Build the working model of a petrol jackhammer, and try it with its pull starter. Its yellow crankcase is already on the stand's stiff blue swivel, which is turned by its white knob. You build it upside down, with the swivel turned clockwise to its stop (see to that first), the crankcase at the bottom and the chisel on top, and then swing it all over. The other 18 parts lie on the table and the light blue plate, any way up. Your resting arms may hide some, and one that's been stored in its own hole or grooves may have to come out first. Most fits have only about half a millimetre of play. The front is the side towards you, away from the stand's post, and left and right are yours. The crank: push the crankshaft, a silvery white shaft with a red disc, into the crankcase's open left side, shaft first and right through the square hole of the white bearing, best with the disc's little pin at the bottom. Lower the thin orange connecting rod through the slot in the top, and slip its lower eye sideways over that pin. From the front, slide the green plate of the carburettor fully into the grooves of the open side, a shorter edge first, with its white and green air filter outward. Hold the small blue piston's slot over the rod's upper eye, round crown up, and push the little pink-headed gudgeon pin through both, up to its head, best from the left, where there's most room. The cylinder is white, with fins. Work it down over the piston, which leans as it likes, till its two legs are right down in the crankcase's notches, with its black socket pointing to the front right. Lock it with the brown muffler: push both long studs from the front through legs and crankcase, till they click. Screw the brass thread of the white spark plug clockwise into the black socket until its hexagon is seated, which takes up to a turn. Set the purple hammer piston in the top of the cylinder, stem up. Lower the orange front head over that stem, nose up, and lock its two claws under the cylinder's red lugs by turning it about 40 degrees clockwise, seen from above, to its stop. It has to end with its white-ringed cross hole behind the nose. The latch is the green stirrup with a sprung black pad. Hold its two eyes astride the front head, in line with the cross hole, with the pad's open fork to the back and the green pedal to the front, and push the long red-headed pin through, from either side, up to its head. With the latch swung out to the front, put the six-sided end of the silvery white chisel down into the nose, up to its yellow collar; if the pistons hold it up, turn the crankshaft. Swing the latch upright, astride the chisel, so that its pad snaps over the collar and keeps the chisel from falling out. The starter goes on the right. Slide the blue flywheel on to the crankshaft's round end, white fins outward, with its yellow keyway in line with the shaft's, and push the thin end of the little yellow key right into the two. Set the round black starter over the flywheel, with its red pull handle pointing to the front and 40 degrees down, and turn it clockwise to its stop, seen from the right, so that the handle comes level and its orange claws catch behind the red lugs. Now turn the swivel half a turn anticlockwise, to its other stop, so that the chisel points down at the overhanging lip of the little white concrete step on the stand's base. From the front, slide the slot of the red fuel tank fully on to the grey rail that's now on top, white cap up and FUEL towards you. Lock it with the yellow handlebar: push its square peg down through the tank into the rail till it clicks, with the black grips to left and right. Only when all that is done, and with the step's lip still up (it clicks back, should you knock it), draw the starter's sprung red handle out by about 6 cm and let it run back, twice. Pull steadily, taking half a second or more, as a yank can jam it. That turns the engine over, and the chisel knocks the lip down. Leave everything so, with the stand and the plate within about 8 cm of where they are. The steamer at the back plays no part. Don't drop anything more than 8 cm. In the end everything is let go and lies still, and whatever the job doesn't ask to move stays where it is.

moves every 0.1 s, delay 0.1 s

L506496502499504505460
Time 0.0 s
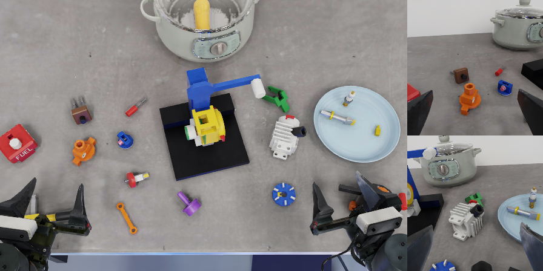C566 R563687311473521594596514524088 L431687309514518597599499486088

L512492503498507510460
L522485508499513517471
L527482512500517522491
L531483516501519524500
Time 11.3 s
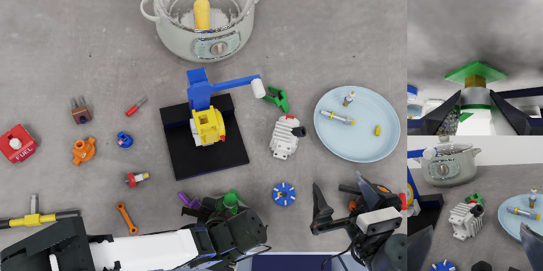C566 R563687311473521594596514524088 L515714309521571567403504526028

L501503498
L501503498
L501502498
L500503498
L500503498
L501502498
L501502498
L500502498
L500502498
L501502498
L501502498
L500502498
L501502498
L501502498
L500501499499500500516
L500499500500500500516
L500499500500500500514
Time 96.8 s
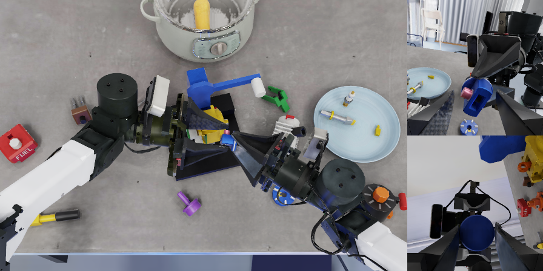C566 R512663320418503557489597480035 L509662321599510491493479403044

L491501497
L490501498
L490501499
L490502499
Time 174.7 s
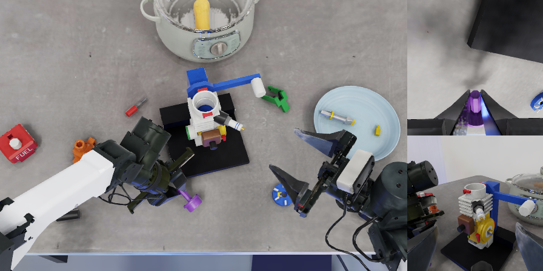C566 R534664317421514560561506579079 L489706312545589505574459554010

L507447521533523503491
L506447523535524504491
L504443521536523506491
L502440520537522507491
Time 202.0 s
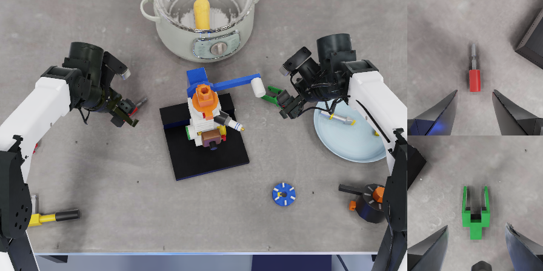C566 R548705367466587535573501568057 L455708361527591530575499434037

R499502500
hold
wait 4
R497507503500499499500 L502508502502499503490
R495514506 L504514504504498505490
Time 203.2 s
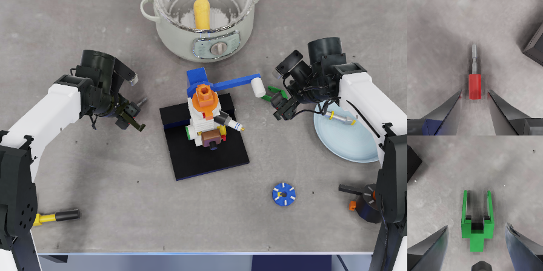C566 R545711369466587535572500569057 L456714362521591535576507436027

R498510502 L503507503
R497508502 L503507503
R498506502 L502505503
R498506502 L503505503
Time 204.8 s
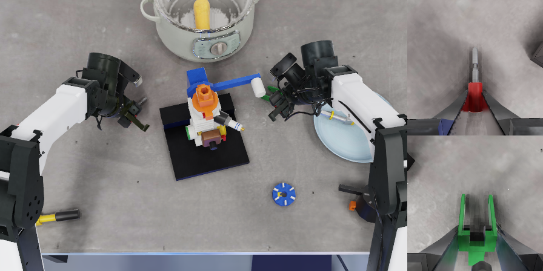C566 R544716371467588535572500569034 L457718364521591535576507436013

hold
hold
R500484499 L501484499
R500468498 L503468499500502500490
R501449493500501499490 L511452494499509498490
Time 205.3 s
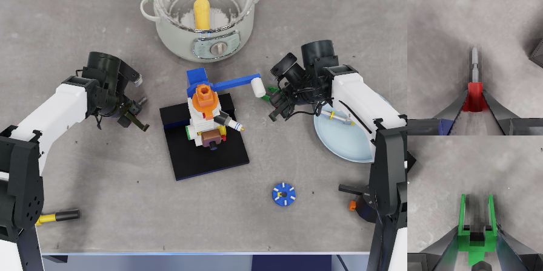C566 R544713370467588534572500569034 L457716364521592534576507435013

R501441486499502498490 L518446488498515496490
R503442477498503497490 L523448478496520495490
R504445472497504497490 L523450473496522494490
R505450470497504497490 L522451469496522494490
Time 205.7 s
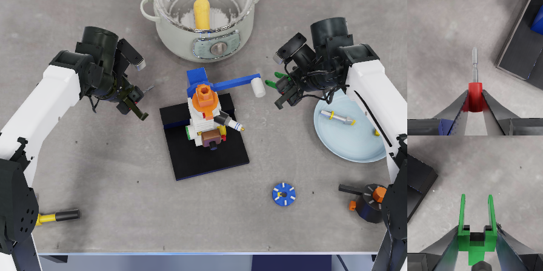C566 R545689364470589536574498567034 L465694360532591527562502421013

R505454469498503497490 L521451466496522493490
R501461469499504497490 L519450463497521493490
R496465470499505497490 L518450461497520492490
R489472473501506497490 L516457465498517493490
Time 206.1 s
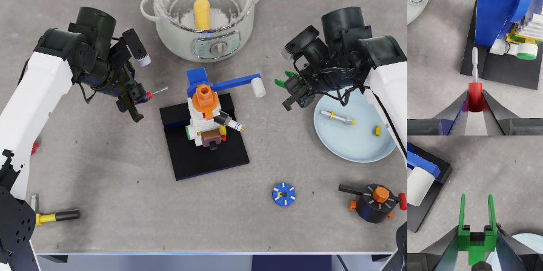C566 R545675354474590536576496564034 L471678350543589517543497410013

R486477476502507497490 L516464469498515494490
R487483480502507497490 L513473475498512495490
R483486481503508497490 L515484485498507496490
R478487480506510498490 L516493494498503498490
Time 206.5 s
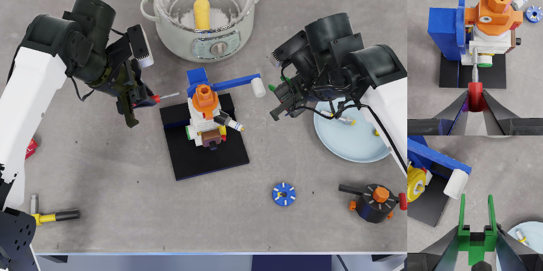C566 R539666345481590541581490558034 L477665341551586509526494404013

R481489485506509499490 L514497499
R481487488508510501490 L507499498
R478486487510511501490 L502499498
R480487488508509502490
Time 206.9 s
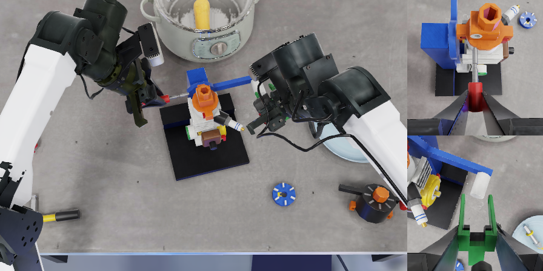C566 R529662337486586549586486550034 L481665341551586507525493404013

R479486491510510504490
R476486490512511506490
R475486491511509507490
R474486495511510509490
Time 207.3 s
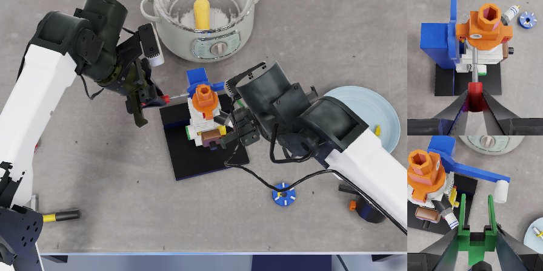C566 R520658332486579560591486540034 L481665341551586507525493404013

R472487496512510510490
R474489497511508509490
R478492500509508509490
R481495502508507508490
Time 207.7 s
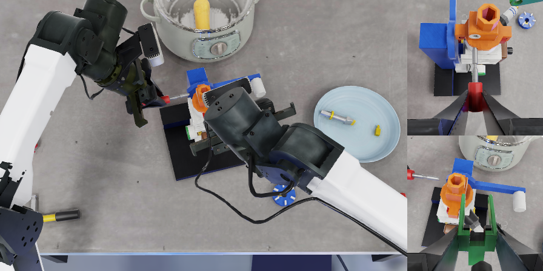C566 R511656330484571568594490532034 L481664341551585507525493404013

R482497502507506507490
R486497503506505506490
R490496503505504505490
R495499505503503503490
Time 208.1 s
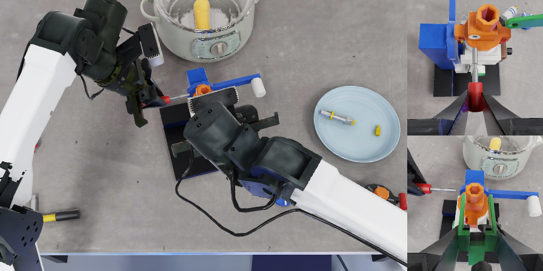C566 R504656330483566573596496526034 L481664341552585507525492404013

R498501506502502501490
R500503507
R501503508
R501503508
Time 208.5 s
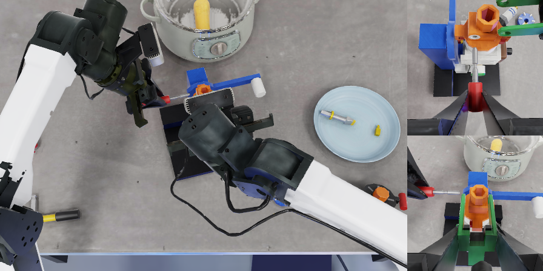C566 R503658331483565574597497525034 L481664341552585507525492404013

R500502506
R500500504
R500498503
R501497502
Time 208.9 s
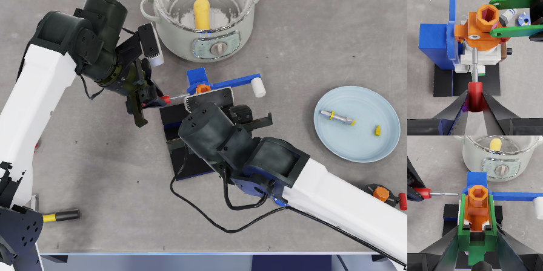C566 R503659332483565574597497524034 L481664341552585507525492404013

R501497502
R501498502
R501498502
R501498501
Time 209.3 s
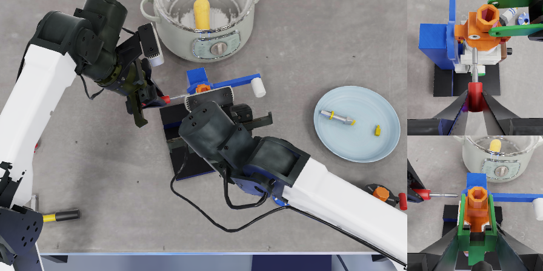C566 R503659332483564575597497524034 L481664341552585507525492404013

hold
hold
R500502501502501499490
R500504503502502498490
R499505503502501497490
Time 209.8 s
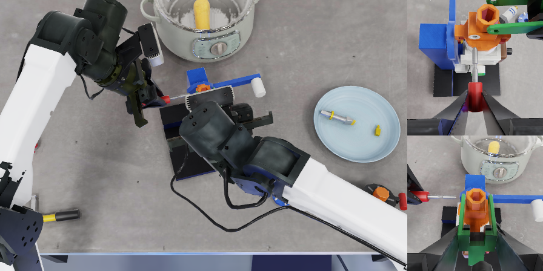C566 R503659333485563576597496523034 L481664341552585507525492404013

R499504501
R499502500
R499502499
R498502499
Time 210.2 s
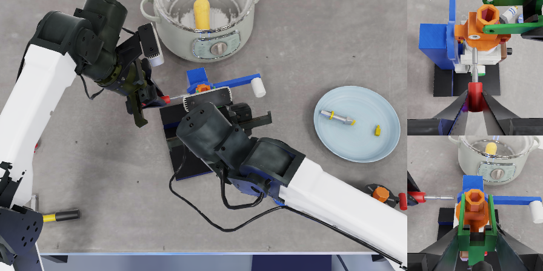C566 R503660334486562577597494522034 L481664341552585507525492404013

R499502499
R499502499
R499502499
hold
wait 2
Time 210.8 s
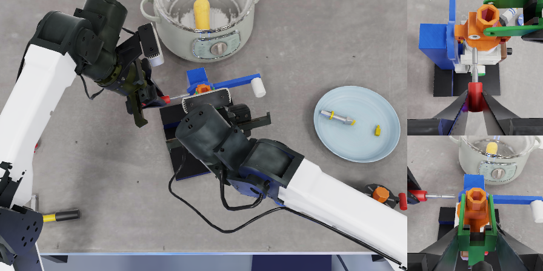C566 R503660333486562577597494523034 L481664341552585507525492404013

hold
R500501501
R499502501
R499503502
R500502502
R500502503
R500503503
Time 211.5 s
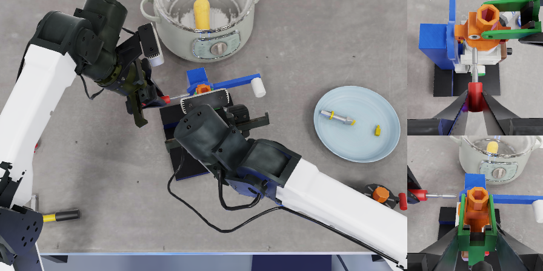C566 R502661334486562577597494523034 L481664341552585507525492404013

R500505504
R500506505
R499506506
R499506506
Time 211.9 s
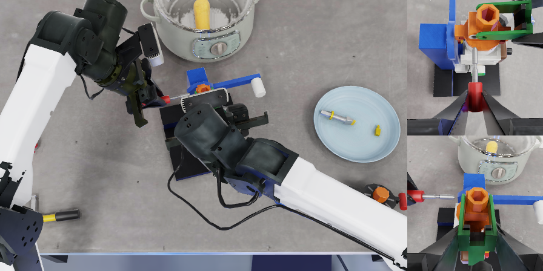C566 R502663336487562577597494522034 L481664341552585507525492404013

R499506505
R499505504
R499503502
hold
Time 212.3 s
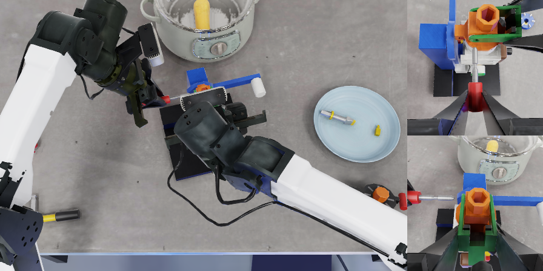C566 R502665337487562577597494522034 L481664341552585507525492404013

hold
hold
L502501501501502500490
L505503502501503501490
L505503502501503501490
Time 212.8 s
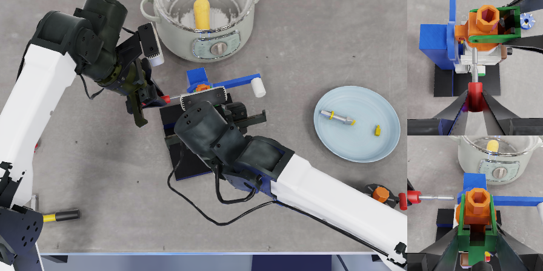C566 R502665337486562577597494522034 L482664341552585507525493403013

L503503500
hold
hold
hold
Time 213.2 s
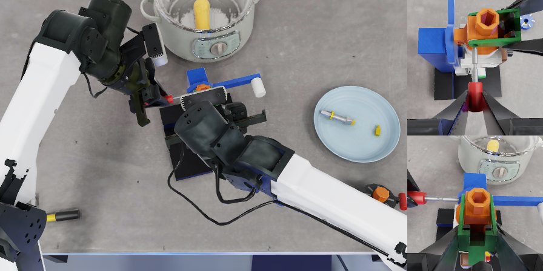C566 R502665337486562577597494522034 L483665341552585506523493403013

hold
L501502500
L502501501
L503501501
L503501501
L504500501
L506500502
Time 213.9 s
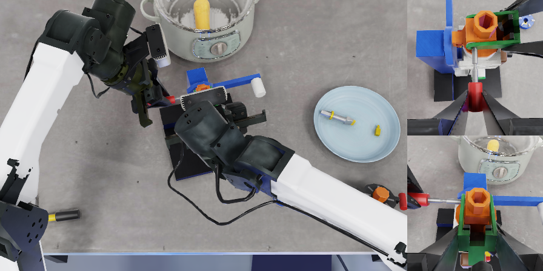C566 R502665337486563577597494522034 L484665341551586506522494403013

L508500502
L509500501
L508500501
L509500501
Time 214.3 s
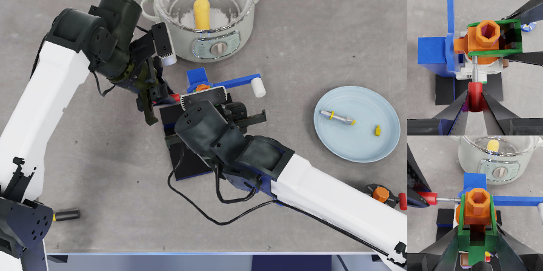C566 R502665337486562577597494522034 L486665342551586507522494403013

L509500501
L506500501
L506500501
L509500501
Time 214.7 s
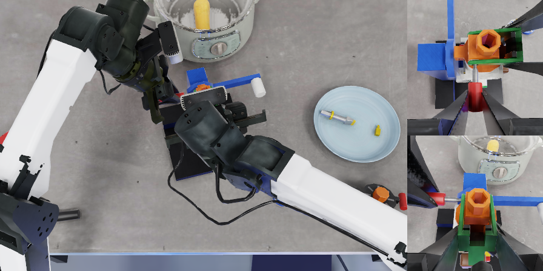C566 R502665337486562577597494522034 L488665343551586506522494403013

L511500502
L510500502
L510500501
L512500502
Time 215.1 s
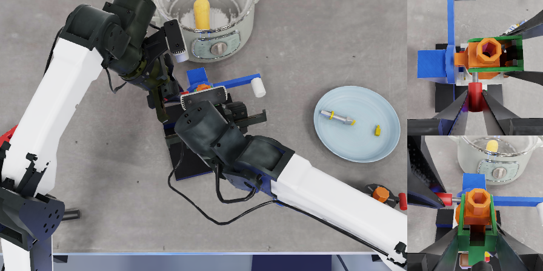C566 R502665337487562577597494522034 L490665343550586506523494403013

L511500502
L500500500500500500490
hold
hold
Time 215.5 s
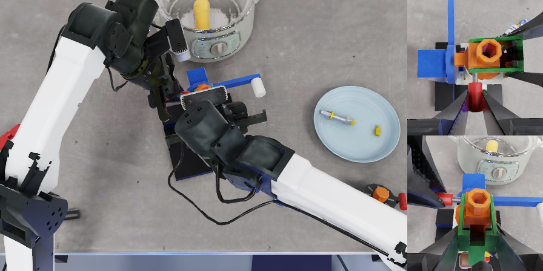C566 R502665337486562577597494522034 L490664343549587506523494403013

hold
hold
L507498500500501497490
L511496500500502495490
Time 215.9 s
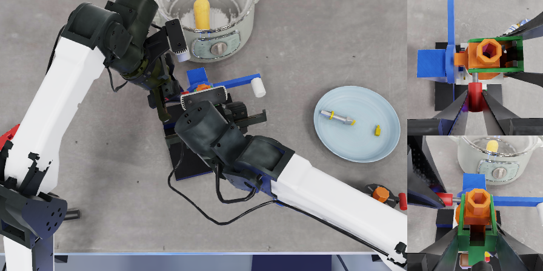C566 R502665337486562577597494522034 L490664343549587506523494403013

L514495499500503493490
L515493499500503492490
L515492498501503492490
L517491498501503491490
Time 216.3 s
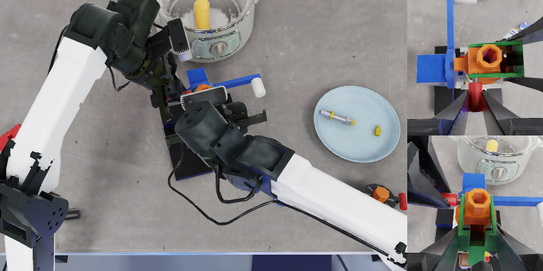C566 R502665337487562577597494522034 L492665343551586506522493403013

L520490498501504489490
L522489497501505488490
L521489497501505489490
L521489497501505490490
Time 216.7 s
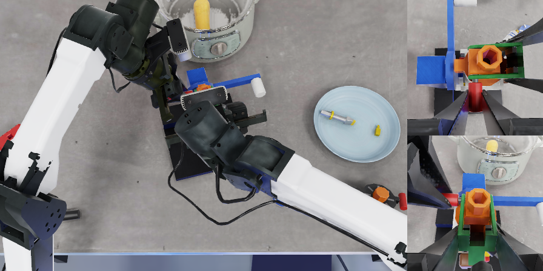C566 R502665337487562577597494522034 L492665343552585506522493403013

L521489497501505490490
L521488497501505490490
L520488497501505490490
L520489497501505490490
L521489497501505490490
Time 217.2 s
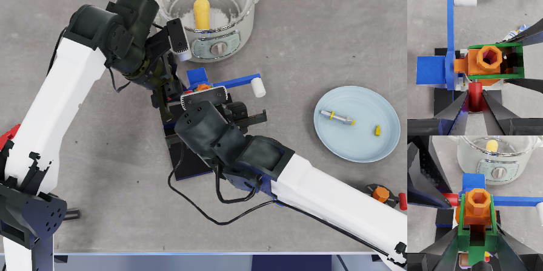C566 R502665337487562577597494522034 L492665343552585506522493403013

L521489497501504490490
L518490498501504492490
L516493498501503493490
L513494499500502495490
L511496500500501497490
L508498500500501499490
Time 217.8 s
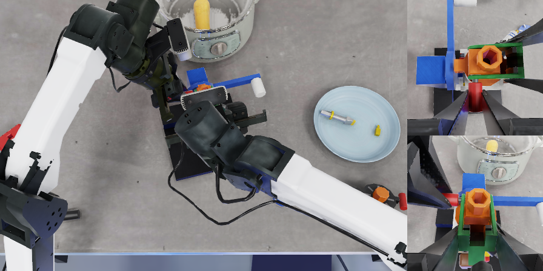C566 R502665337487562577597494522034 L492665343552585505522492403013

L506500501501500500490
L506500501
L506500501
L506500501
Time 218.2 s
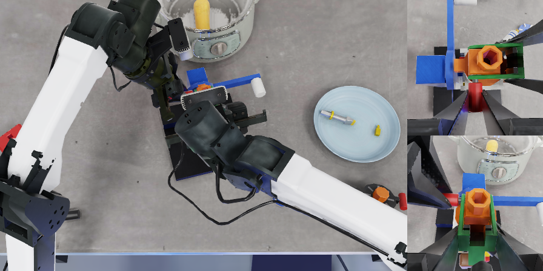C566 R502665337487562577597494522034 L492665343551586505523492403013

L506500501
L506499501
L506499501
L506500501
L506499501
L506499501
L518492499501503492490
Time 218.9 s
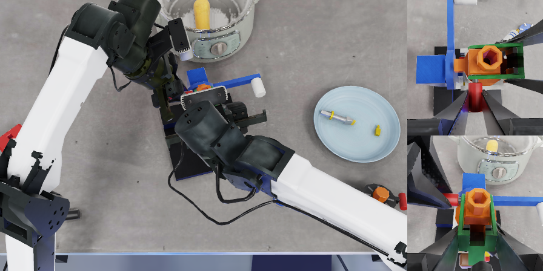C566 R502665337487562577597494522034 L492665343551586506523493403013

L529485497502507485490
L529486498502506486490
L528486498502506486490
L527486497502506486490
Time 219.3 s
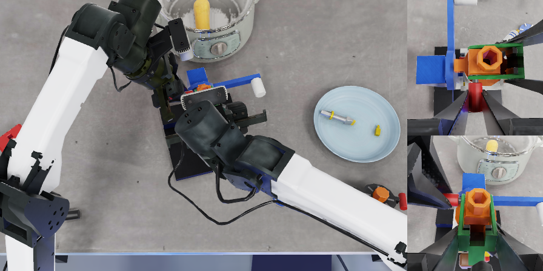C566 R502665337487562577597494522034 L492665343551586506523493403013

L528486497502506486490
L528486498502506486490
L527486498502506487490
L527486498502506487490
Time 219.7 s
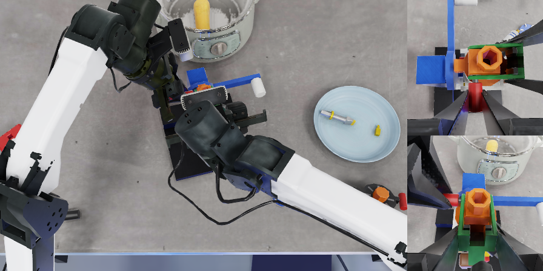C566 R502665337487562577597494522034 L492665343551586506523493403013

L527486497502506487490
L530485497502507486490
L533484497502507485490
L533484497502507485490
L532484497502507485490
L532484497502507485490
L532484497502507485490
L532484497502507485490
L532484497502507485490
L532484497502507485490
L532484497502507485490
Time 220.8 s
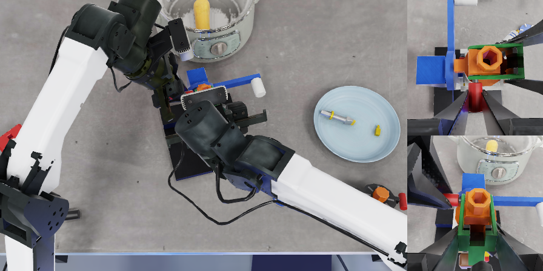C566 R502665337487562577597494522034 L492665343551586506523493403013

R496500498499499502490 L535483497502508484490
R493501497499498503490 L536482497503508483490
R490501496498497503490 L538481496503508482490
R488501495498495504490 L539480496503509481490
R485501493497494505490 L538479495503509482490
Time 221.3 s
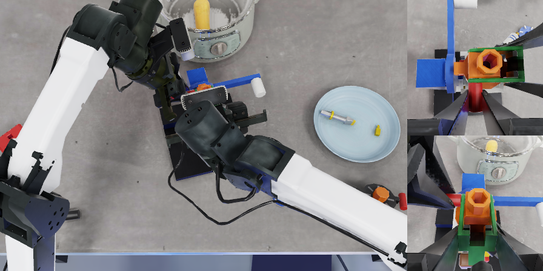C566 R502665337487562577597494522034 L493665344552585506523493403013

R482501492497493505490 L540478495503510481490
R481501492497493506490 L541478495503510480490
R482501492497493506490 L540478495503510480490
R482501492497493506490 L541477495503509480490
